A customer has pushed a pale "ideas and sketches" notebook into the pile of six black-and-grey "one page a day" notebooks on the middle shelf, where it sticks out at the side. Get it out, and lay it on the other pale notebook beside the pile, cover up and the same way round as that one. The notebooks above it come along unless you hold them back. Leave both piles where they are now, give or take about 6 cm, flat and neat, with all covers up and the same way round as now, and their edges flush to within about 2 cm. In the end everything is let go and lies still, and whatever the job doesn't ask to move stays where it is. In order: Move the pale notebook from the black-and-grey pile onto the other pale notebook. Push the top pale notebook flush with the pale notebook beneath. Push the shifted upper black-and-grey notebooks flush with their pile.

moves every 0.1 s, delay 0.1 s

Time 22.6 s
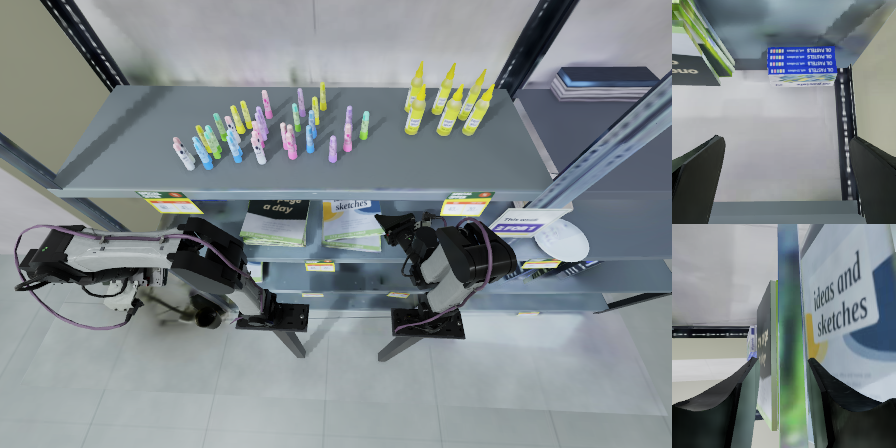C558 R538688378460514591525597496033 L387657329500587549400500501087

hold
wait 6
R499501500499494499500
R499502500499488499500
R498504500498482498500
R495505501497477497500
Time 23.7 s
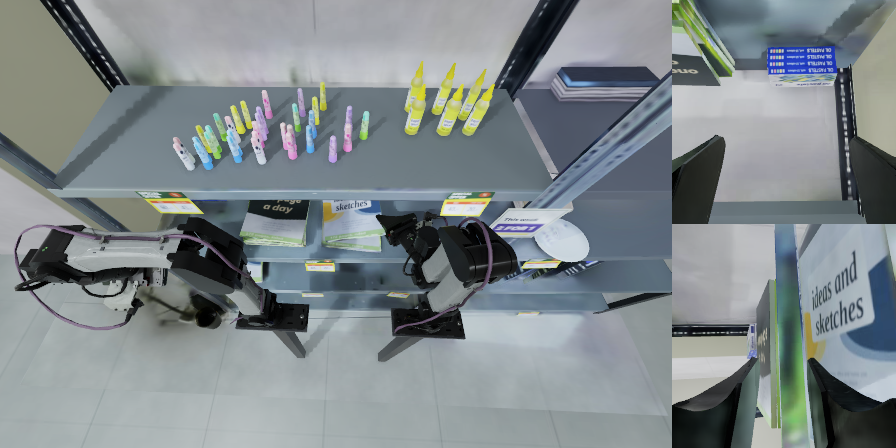C558 R539688378458514590525597496033 L387657329500587549400500501087

R490506499497475496500
R488508495496475496500
R487510492495480497500
R490510492495485498500
R492509493496489498467
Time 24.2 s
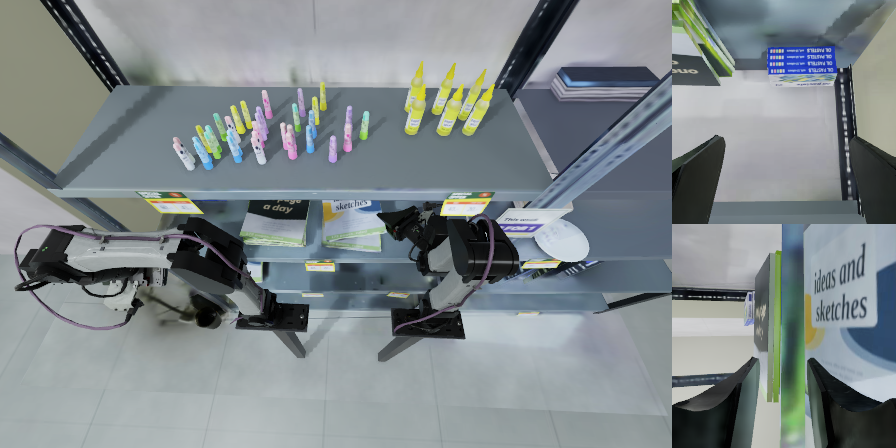C558 R538688379442516580527596500033 L387657329500587549400500501087

R495507496497493499467
R496504498498494499483
R497501500499495499484
R497500500500496499484
R497499500500497500484
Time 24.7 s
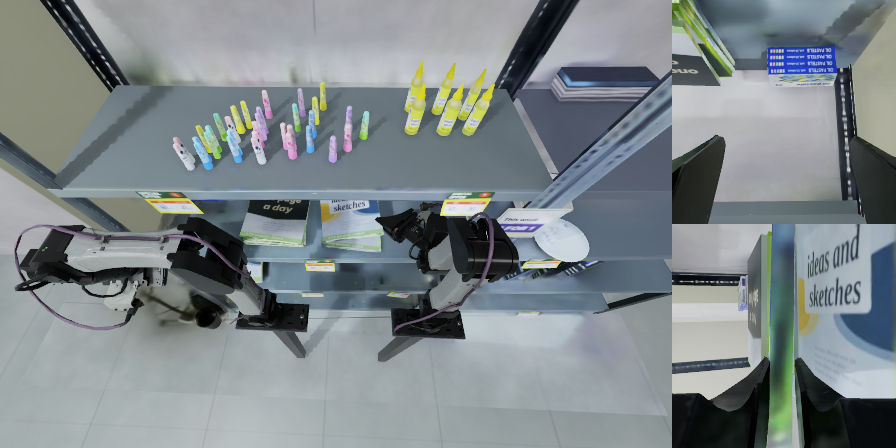C558 R537691377438519576528596499016 L387657329500587549400500501087

R497501495501501501490
R496502492501504501490
R496503488501507501490
R497504486501509501490
R500502491501509502490
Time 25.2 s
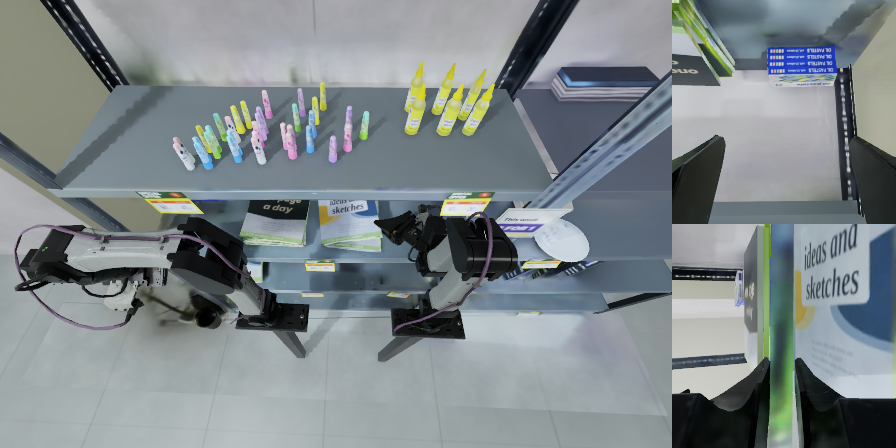C558 R536692375437520575529596499016 L387657329500587549400500501087

R503502497501508502490
R505503501501507501490
R505504501501507501490
R505506500501506500490
R506507500500506499490
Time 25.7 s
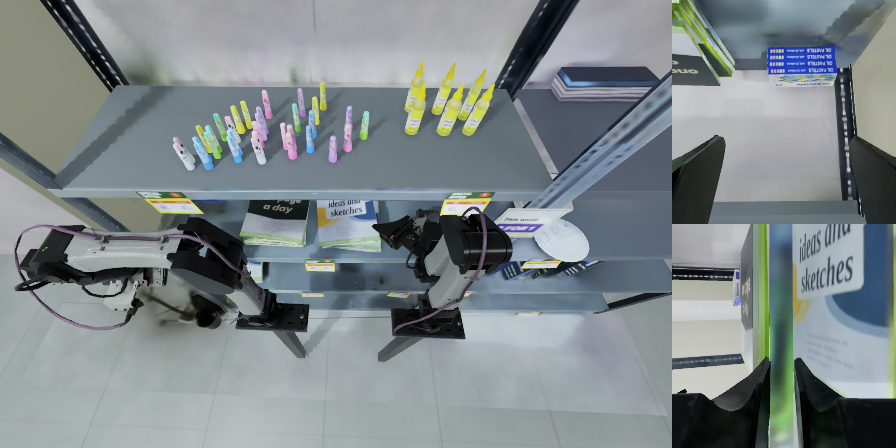C558 R535694373438520576529596499015 L387657329500587549400500501087

R507509499500507498490
R506508499499506498490
R506507499499507498490
R507506499498507498490
R507506499498507498490
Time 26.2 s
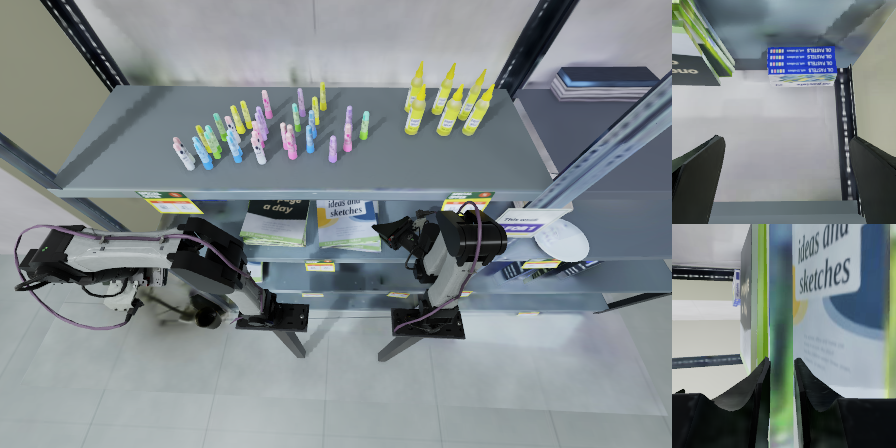C558 R535695373438519576529596500015 L387657329500587549400500501087

R507506498498506498490
R507506499498506498490
R507506499498506498490
R506506500498506498490
R506506501498505498490
R506506502498505498490
R505506502498504499490
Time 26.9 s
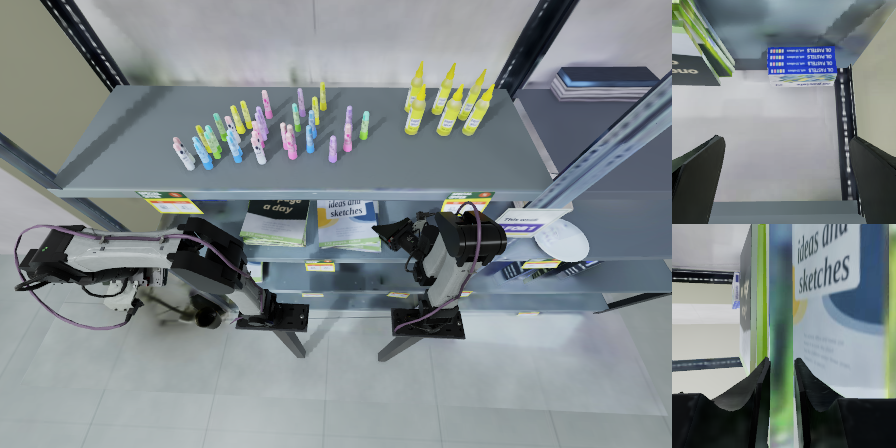C558 R535695372440519578529596500015 L387657329500587549400500501087

R504506501498503499490
R504505501498502499490
R503505501
R503505501
R503505501
R503505501
R503504501
R502504501
R502504501
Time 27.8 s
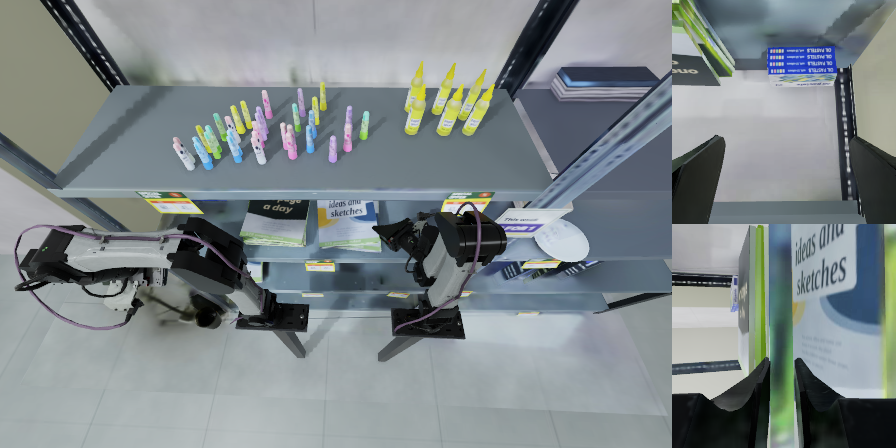C558 R535696372441519579530595499016 L387657329500587549400500501087

R501503501
R501503501
R500502500
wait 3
R499493501501500503490
R498486502502500507490
R500485503502501507490
R502483504502503507490
R505483505502505507490
